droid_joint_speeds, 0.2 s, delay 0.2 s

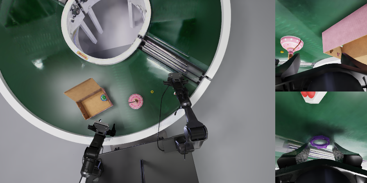R joints -5 115 -65 -7 15 11, 458 -371 16, 52 -11 -84, 21 98 0, 55. L joints -28 74 -51 -4 38 4, 280 128 156, 58 -29 -76, 50 87 4, 80. Camera 380 -85 1189, 4 -2 -100, -26 -97 1

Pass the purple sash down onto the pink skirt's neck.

[-0.01, 0.01, 0.00, 0.10, -0.01, -0.11, 0.52, 0.00, 0.00, 0.00, 0.00, 0.00, 0.00, 0.06]
